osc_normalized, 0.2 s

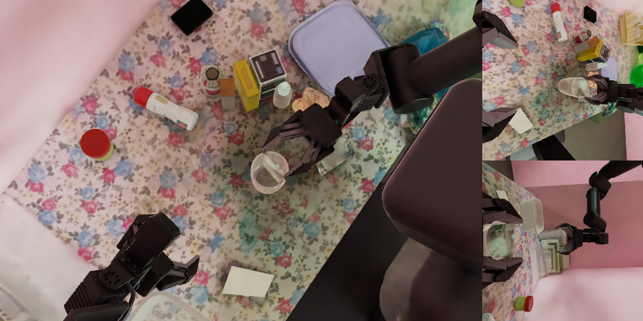R 276 -20 133, 26 96 6, 97 -26 -3, 56. L 334 201 180, -8 -61 -79, -99 14 0, 89. Camera 205 189 1199, 12 -16 -98, -81 -59 0

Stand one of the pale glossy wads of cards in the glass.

[0.000, -0.001, -0.036, 0.000, 0.000, 0.000, 0.08, 0.000, 0.000, 0.000, 0.000, 0.000, 0.000, -0.69]
